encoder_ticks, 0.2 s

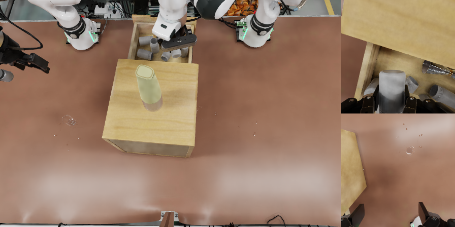R joints -1 -8 8 -103 5 88 17, 473 -439 443, -11 4 -99, -18 -98 -2, 89. L joints -29 7 -30 -104 1 106 -71, 305 41 328, -7 2 -100, 20 -98 -4, 41. Camera 854 37 1046, -34 -2 -94, 0 100 -2
2033,1954,2138,880,2106,3045,2247,89,1723,2128,1704,870,2054,3251,1239,41

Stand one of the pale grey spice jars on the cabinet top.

2049,1927,2159,836,2137,3042,2303,89,1757,2100,1715,884,1939,3210,1277,1
